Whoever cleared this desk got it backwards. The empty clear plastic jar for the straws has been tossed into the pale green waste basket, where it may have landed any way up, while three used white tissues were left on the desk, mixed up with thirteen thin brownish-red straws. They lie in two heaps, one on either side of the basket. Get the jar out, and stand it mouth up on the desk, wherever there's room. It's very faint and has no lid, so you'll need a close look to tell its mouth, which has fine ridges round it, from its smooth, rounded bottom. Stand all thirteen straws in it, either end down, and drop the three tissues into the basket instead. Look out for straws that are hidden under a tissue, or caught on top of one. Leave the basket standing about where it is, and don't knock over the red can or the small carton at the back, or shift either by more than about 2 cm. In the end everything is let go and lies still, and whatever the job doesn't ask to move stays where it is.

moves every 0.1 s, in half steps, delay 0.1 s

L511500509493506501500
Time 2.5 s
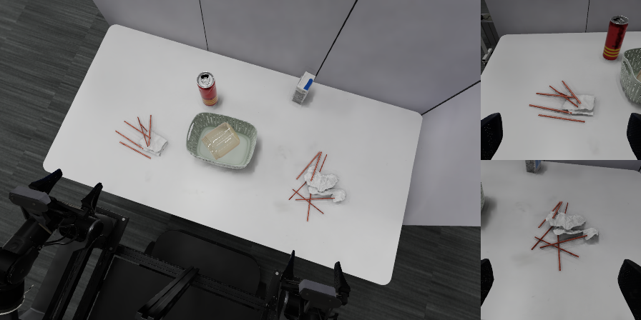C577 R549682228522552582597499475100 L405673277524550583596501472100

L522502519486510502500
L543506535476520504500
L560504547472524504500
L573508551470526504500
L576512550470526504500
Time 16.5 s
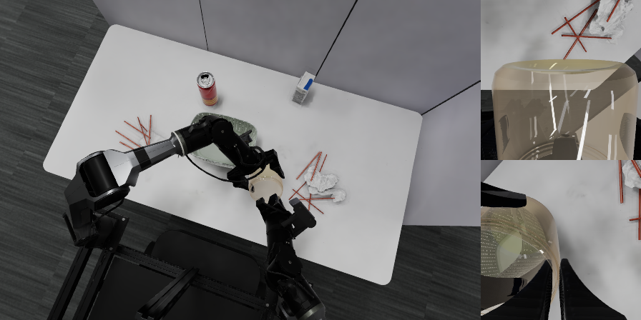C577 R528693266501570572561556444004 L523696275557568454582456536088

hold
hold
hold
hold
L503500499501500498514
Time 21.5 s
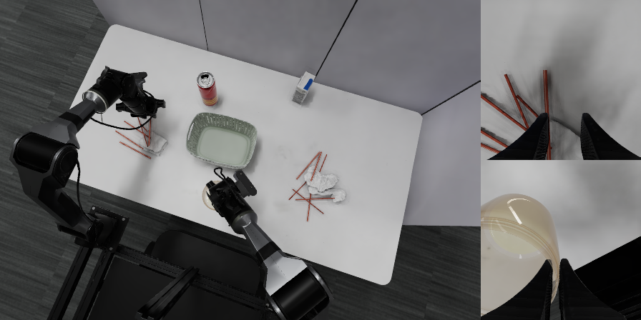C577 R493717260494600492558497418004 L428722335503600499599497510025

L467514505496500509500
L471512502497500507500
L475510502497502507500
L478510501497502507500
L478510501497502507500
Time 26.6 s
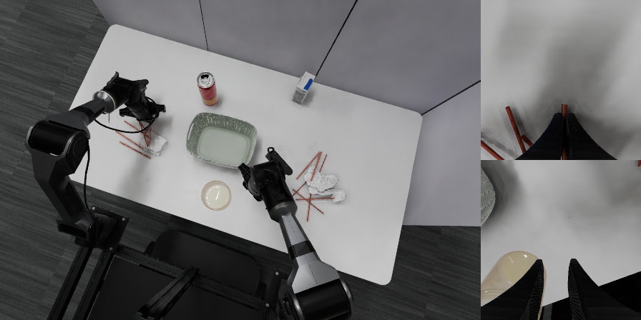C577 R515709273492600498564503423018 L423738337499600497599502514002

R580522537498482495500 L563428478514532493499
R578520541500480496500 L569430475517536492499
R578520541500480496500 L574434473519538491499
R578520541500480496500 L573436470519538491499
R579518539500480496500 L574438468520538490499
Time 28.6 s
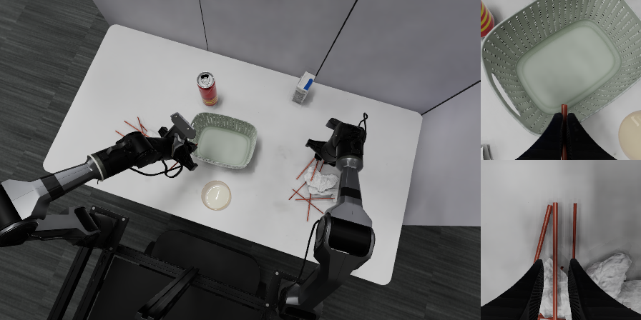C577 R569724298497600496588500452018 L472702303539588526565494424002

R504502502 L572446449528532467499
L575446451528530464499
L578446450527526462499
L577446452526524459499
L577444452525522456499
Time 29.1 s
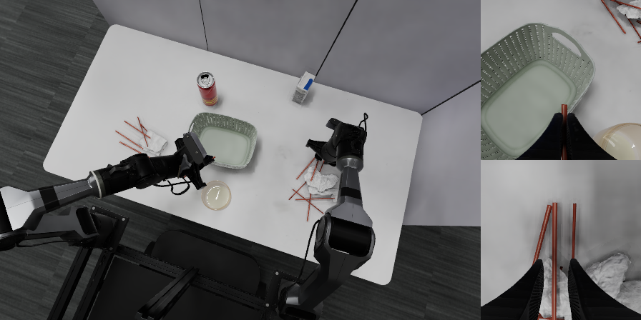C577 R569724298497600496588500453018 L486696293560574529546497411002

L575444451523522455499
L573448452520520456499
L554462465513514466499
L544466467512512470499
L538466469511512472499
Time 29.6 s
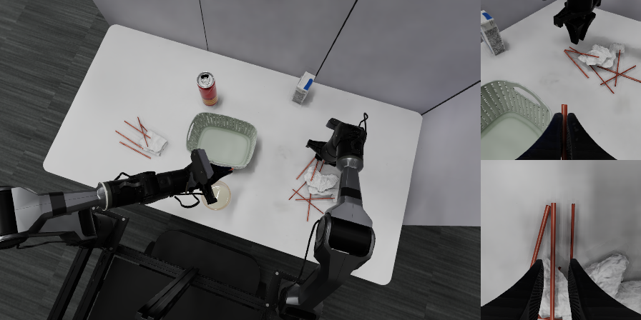C577 R570724298498600496588500453018 L498690285579554529535498406002

L537466467510512474499
L529470476507508479499
L522472477507506481499
L519476478506506483499
L516476479505506485499
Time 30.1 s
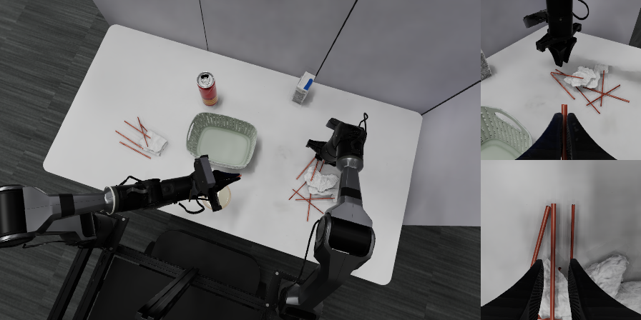C577 R570724298498600496588500453018 L504687280587542526529498404002

L515476483503506484499
L514478484502504486499
L512476484502504486499
L514476480504506486499
L511478485503504488499
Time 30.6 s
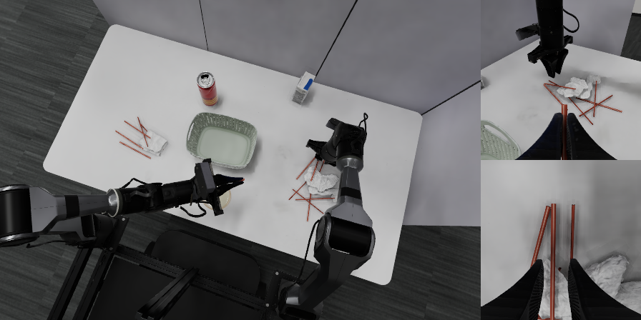C577 R570724298498600496588500453018 L506685276591534524526498404002

L508482488503504493499
L505484494503502495499
L503486493
L504486495
L504484495
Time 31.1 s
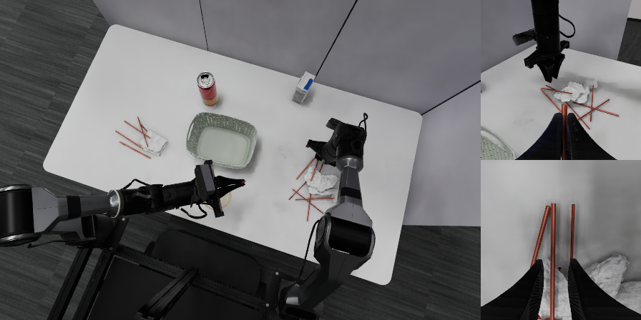C577 R570724298498600496588500453018 L507684275592532523525497403002

L503486497
L503488497
L503488499
L502490501
L501490503
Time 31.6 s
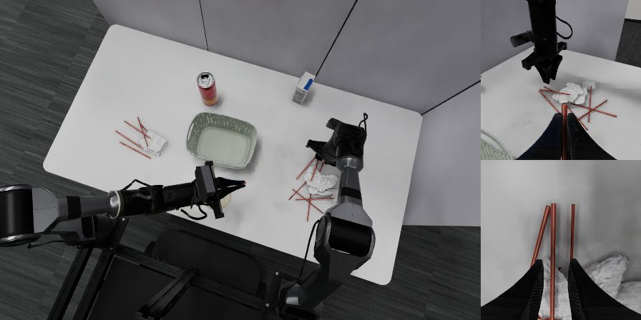C577 R570724298498600496588500453018 L507684275592531523524498403002

L501492503
L502492501
L499494502
L499496502
hold
hold
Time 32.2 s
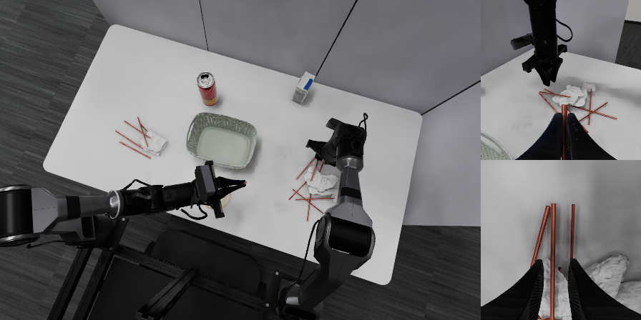C577 R570724298498600496588500453018 L508683275593530523524498403002

hold
R500512500 L496514500
R499528502 L494526499
R499544502 L486554498
R497554501 L478582494
R497550501 L468598492499500506499
R499542502 L462600491499500506499
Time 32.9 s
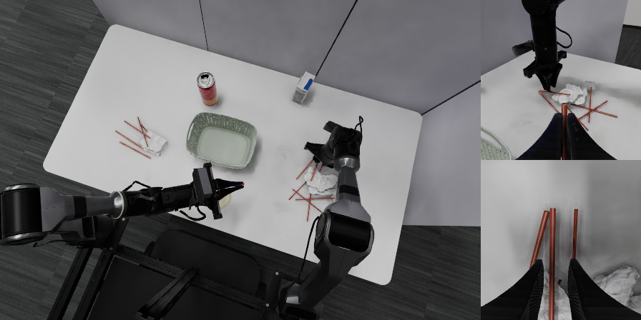C577 R569730298498600496589500453018 L506686274593528523524498403002

R499528502 L459590490
R499518502 L456582491
R499508502501500498493 L459568490
R499504502501500498493 L460558491
R499500502500500500494 L468544492
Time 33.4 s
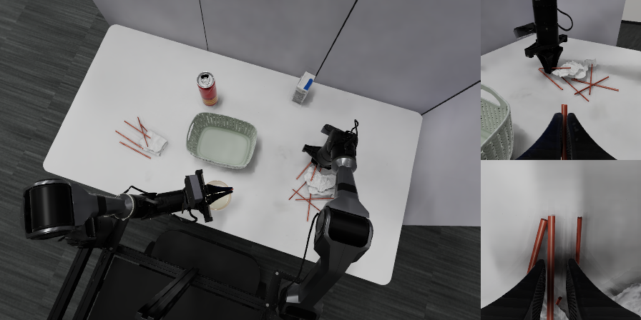C577 R569736298498600496589500454014 L498702272593528523525498403002

L477536494
R497500501 L485528495498500504523
L489524495497500505523
R497500501500502500492 L491520496499500506516
R497500501500502500492 L490520498499500506500
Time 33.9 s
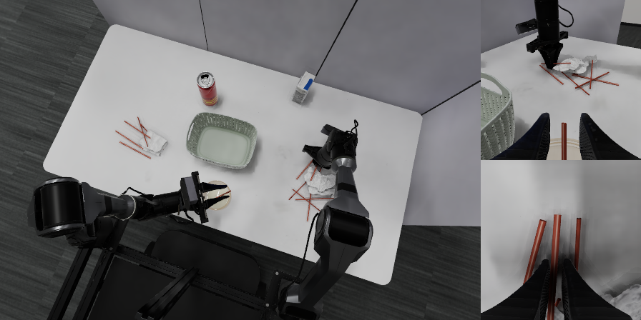C577 R569736298498600496589500454005 L496705272593527524525497403023

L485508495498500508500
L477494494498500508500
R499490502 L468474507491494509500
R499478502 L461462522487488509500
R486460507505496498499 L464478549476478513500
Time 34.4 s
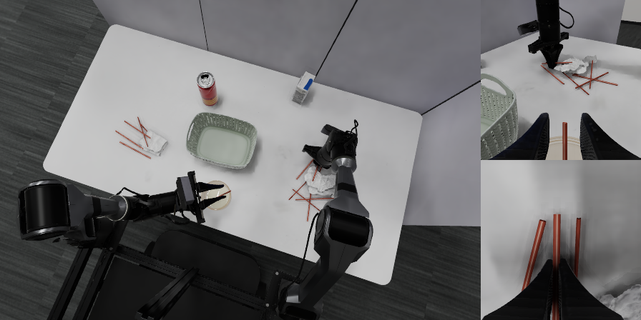C577 R569736298498600496588500453002 L494702272593528524526497403024

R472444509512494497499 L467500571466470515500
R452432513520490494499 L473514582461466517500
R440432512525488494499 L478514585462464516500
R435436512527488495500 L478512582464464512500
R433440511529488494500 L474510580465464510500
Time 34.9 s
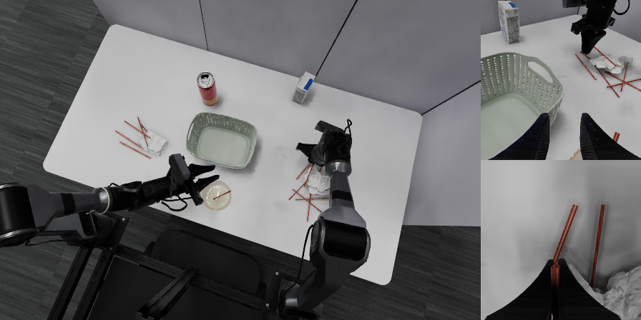C577 R562727299500600505591502458000 L487700287583543536547481414024

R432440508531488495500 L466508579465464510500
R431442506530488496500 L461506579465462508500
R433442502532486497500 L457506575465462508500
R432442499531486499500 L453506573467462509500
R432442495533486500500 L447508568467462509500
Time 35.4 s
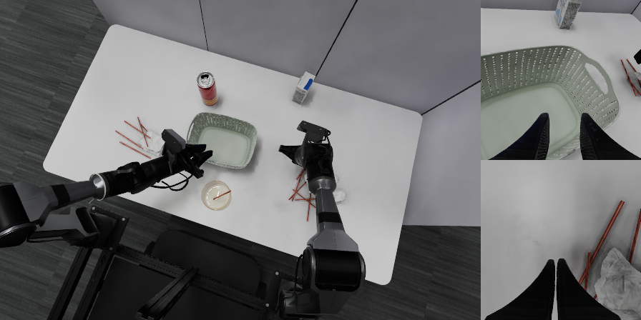C577 R548716300501597523594507467000 L480701304569556546570465437024

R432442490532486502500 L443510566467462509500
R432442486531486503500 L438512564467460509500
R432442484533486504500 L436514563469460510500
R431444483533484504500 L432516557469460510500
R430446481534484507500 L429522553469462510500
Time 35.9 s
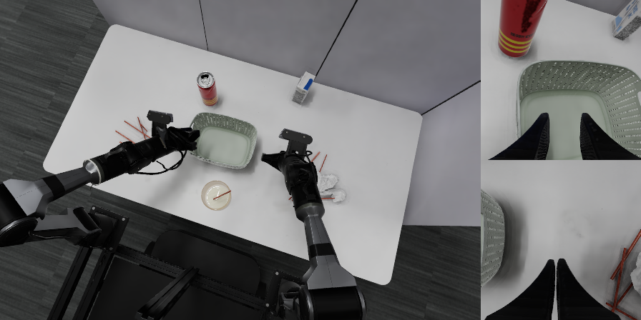C577 R534706297496591541597514478000 L468702318553569550585459468024

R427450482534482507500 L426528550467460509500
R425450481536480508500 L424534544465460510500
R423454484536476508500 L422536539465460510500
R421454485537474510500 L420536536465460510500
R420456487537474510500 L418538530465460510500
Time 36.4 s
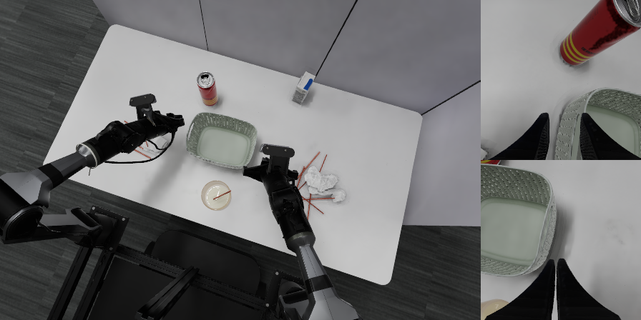C577 R519698292485580558597522495000 L454706328535580548591459501024

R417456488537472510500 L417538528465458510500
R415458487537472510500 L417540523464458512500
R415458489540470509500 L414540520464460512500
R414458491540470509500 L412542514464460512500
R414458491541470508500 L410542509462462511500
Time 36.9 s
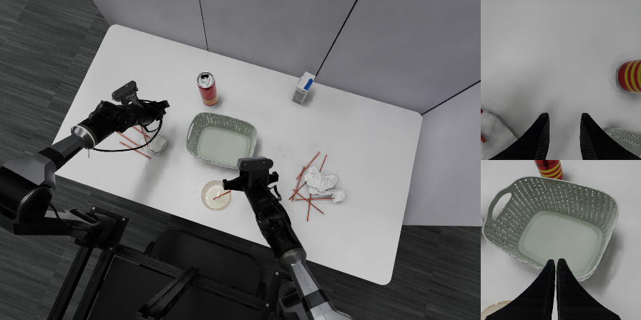C577 R504693290470566569595526516000 L439711334520590539588466533024

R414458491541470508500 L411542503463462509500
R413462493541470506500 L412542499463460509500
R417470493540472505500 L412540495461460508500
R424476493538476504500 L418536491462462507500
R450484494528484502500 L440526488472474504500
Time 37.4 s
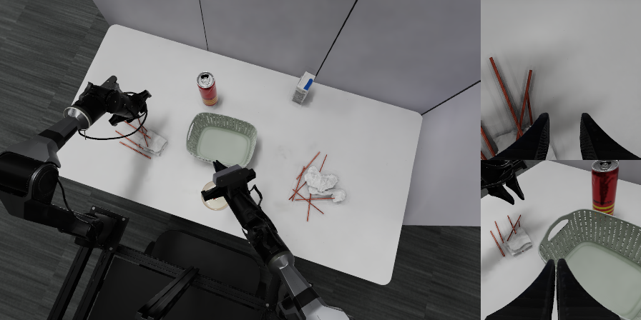C577 R485686288450544575587523544000 L420718336506598520575483563024

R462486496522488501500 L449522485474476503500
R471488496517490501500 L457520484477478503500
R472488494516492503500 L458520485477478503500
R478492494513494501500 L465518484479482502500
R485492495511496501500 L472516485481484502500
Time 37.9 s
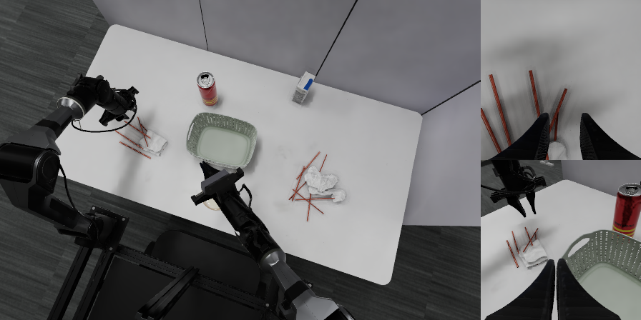C577 R477684287444533576582518554000 L411721336502600509565492576024

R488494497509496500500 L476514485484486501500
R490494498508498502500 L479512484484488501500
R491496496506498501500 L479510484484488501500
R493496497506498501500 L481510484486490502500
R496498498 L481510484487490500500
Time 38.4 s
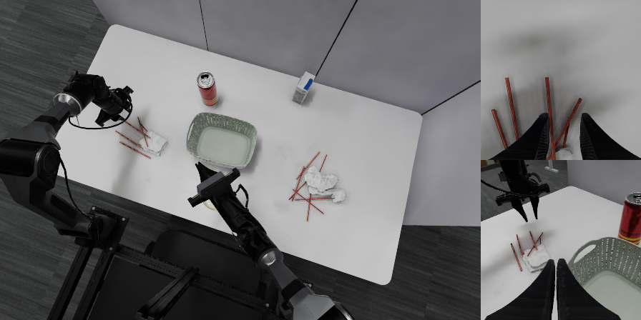C577 R475683286442530575581516556000 L407723335501600503559497581024

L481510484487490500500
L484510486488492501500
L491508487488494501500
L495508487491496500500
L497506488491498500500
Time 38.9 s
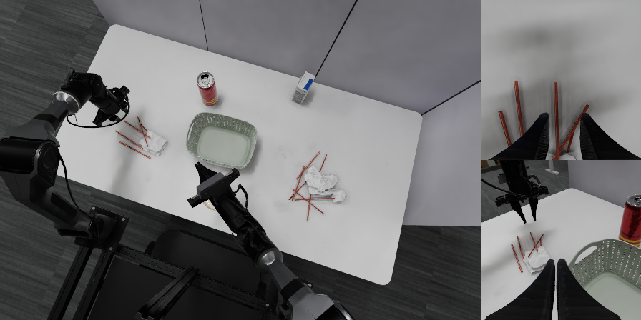C577 R475683286441529576581515557000 L405723335500600500555500583024

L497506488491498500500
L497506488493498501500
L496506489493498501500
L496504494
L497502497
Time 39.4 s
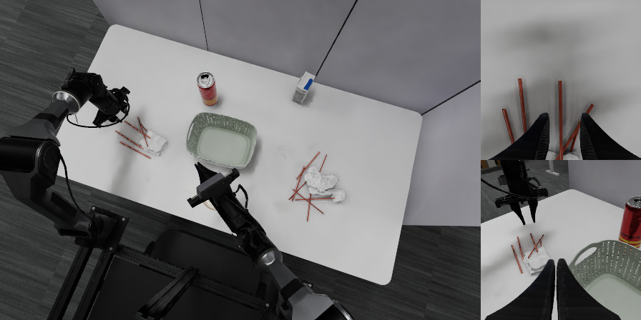C577 R475683286441529576581515557000 L404724333500600497554502584024

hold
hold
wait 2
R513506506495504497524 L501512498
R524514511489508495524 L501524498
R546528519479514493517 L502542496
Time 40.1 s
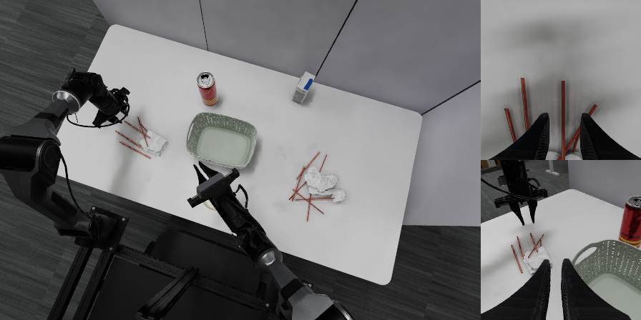C577 R475683286442530576581515556015 L404724333500600495554504584024

R565534526472520489500 L503558495
R579534530469524490500 L503560497
R582526527468524492500 L503558497
R585524522469526495500 L503546499
R584522519468526494500 L504538500
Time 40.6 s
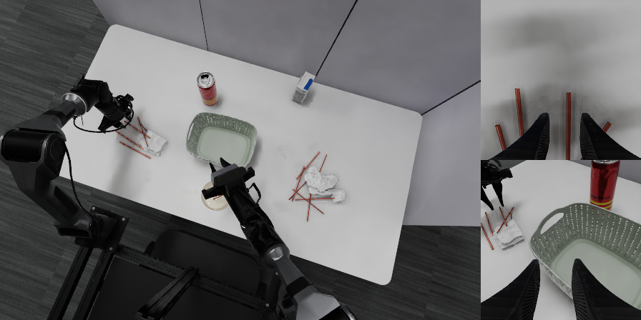C577 R488693290455549575589518542024 L404734332500600494554505584024

R585522517468526494500 L504528500
R585522515468528494500 L504520500
R588520514468528494500 L504514500503502499491
R588520514467530496500 L505510498503502499491
R588522514465530495500 L503510497503502499488
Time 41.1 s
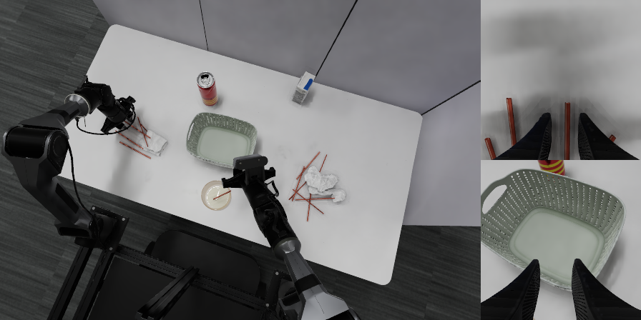C577 R505699293471567568596521520024 L404738332500600495554504584018

R588526514464532497500 L503510493500502500493
R589528512461532498500 L502510492498502499494
R591528513461534498500 L501510489
R591526513463534498500 L501510489497502501495
R589526512462536500500 L501510489
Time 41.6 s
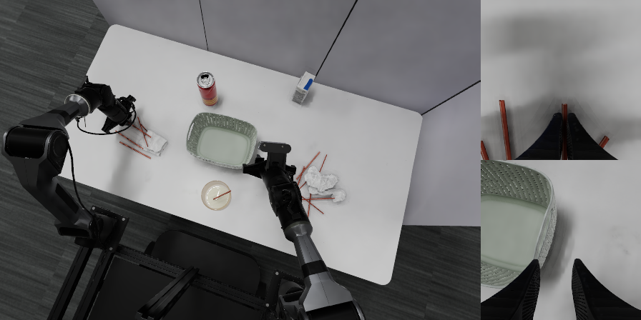C577 R522705297486583555598520495024 L404738333500600498553502585002

R591526513462536500500 L501510489
R591526513462534500500 L501510489
R591524513464534501500 L501498489
R590526511466534502500 L501486489
R588526510466534502500 L511464490502506501499
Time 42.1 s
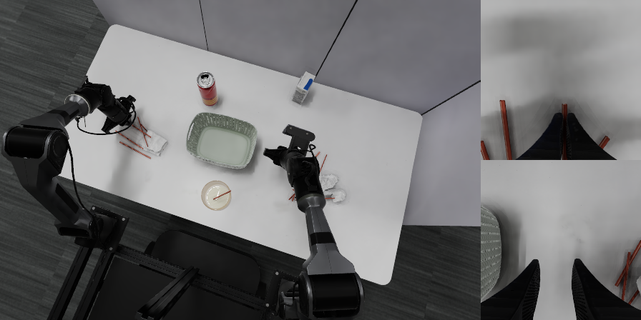C577 R538711301496593535594516468024 L404738333500600497553502585002

R588528510466534502500 L521442492511510501499
R589530508468532503500 L537424495522518499499
R588530505468532503500 L548418500529522498499
R585530502471530502500 L555420499536526499499
R582530498472530503500 L557422500540528499499
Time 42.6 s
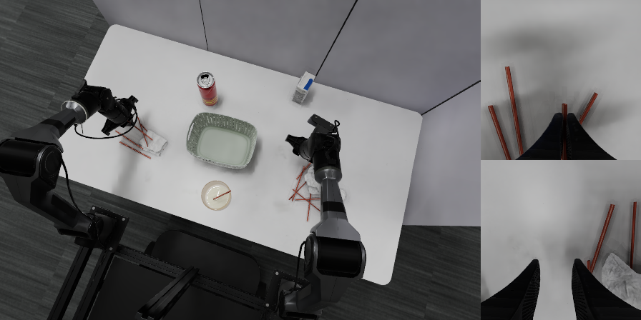C577 R555719304499599516584509447024 L410728330501600505560495580002

R571526493475526502500 L559424496541528497499
R564520490478524501500 L560422495542528495499
R548512487482518501500 L560424490543530493499
R537506486487514500500 L560424488544530491499
R526498488492508498500 L564428485544534490499
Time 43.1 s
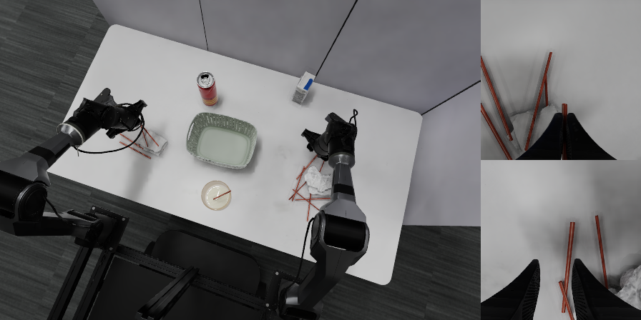C577 R565725305498600504576504435024 L421717328507596526572478566002

R518494491495506497500 L568430485543536489499
R514492493495504497500 L571434484542538491499
R512492492496504498500 L574436483540540490499
R513492491496504498500 L577440481540542490499
R513492491 L580444480540544490499
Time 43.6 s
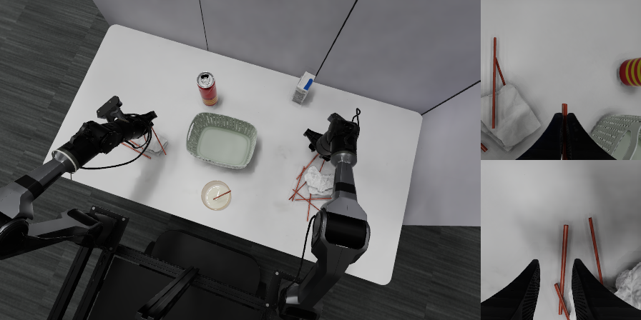C577 R567725305498600502575502433024 L435705323523586546583458537002

R510494492 L581446478540542490499
R508494497 L581448478538542489499
R504494500 L584448475538542489499
R502494501 L582450474539546492499
L584450471537544491499
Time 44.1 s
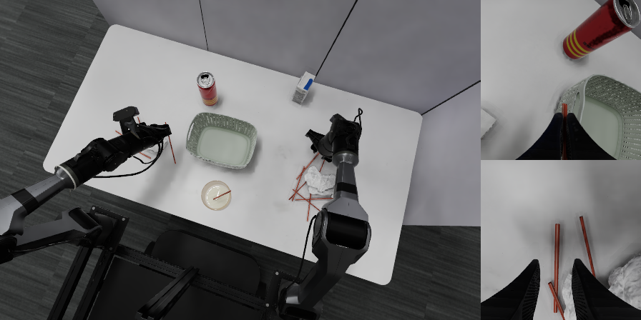C577 R568725304499600500573501432024 L451699317542574553586449502002

L585452469537544491499
L584454466535542490499
L585456464535542490499
L582460461535542490499
L582464456536542493499
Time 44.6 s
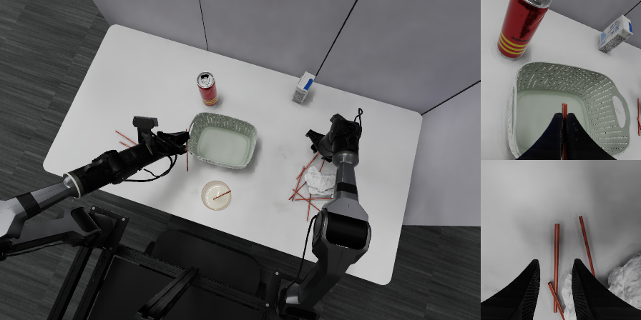C577 R568725304499600500573501432024 L468693310561560552579449467002

L578466450535540492499
L576466449537538491499
L571464447536536488499
L567464445535534487499
L546470462525524489499
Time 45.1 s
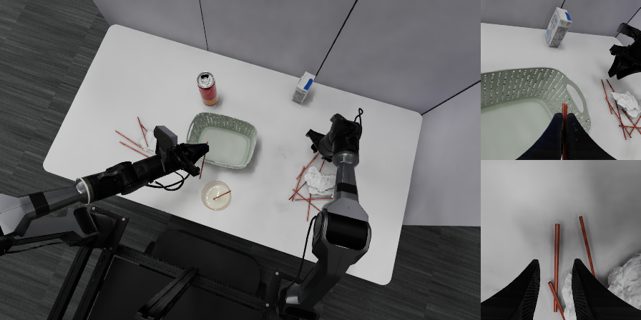C577 R569724304499600500573501432024 L483689300576547545564457436002

L538470465522520490499
L533472467521516492499
L534474465521518492499
L527478475517512492499
L521480479513510491499
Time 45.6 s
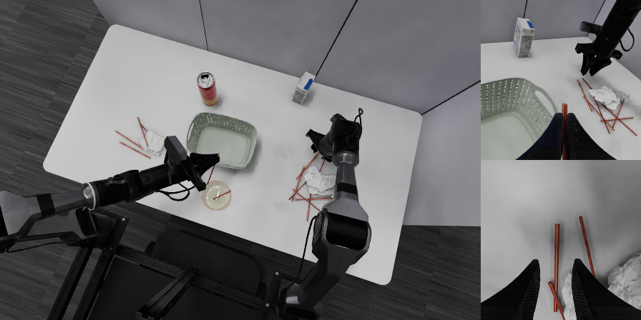C577 R569724304499600500573501432024 L490685292584539539552465422002

L520480481512510492499
L517480482510508492499
L516480483510508492499
L516480485510508492499
L513480486510506493499
